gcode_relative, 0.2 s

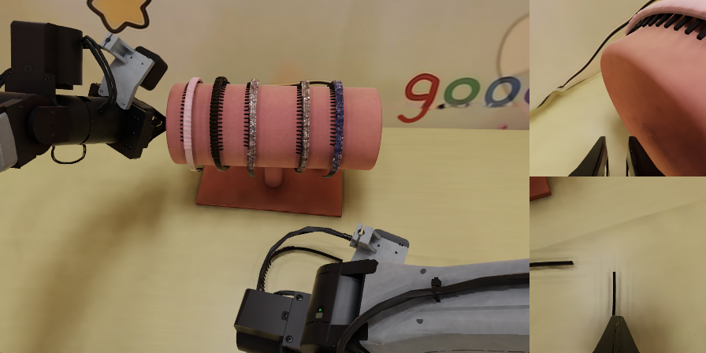R 164 -74 52, 60 -25 -76, -37 -93 1, 0. L 373 218 150, 64 -41 -65, -54 -84 0, 15. Camera -45 27 591, 59 5 -80, 6 -100 -3

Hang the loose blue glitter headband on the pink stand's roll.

T1 G91 G1 X4.4 Y-1.2 Z-5.3 A0.1 B-0.1 C-0.5 S26.0
T2 G91 G1 X-0.2 Y0.6 Z-0.9 A0.2 B0.1 C0.1 S16.4
